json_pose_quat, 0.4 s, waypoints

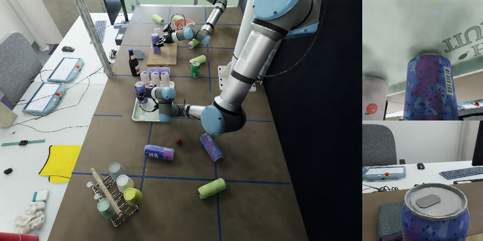R 639 -290 111, 89 -22 -41, -23 -97 1, 66. L 677 261 97, 68 -51 -53, 60 80 0, 66. Camera 379 1110 1009, 2 -57 -82, -100 -3 -1
{"right": {"position": [0.639, -0.290, 0.111], "rotation": [0.069, 0.834, -0.095, 0.539], "gripper": 0.066}, "left": {"position": [0.677, 0.261, 0.097], "rotation": [0.460, 0.278, 0.829, -0.155], "gripper": 0.066}}

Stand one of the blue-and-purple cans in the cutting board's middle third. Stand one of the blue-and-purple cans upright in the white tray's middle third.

{"right": {"position": [0.640, -0.289, 0.111], "gripper": 0.088}, "left": {"position": [0.677, 0.260, 0.097], "rotation": [0.460, 0.278, 0.829, -0.156], "gripper": 0.088}}
